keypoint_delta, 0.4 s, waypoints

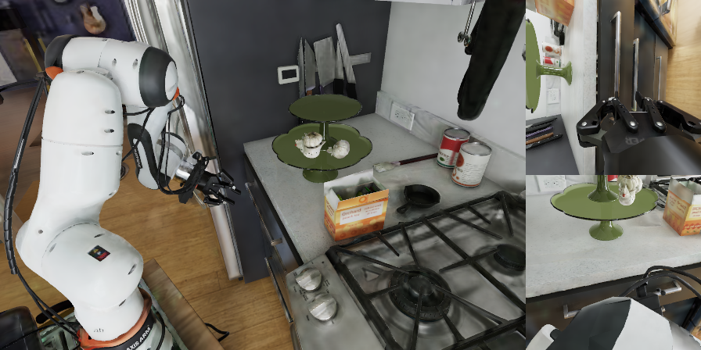R -169 644 818, 79 60 -8, -61 77 -19, 44. Camera 584, -6 56 82, 99 11 0

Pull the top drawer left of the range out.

R558534506505490499502500498
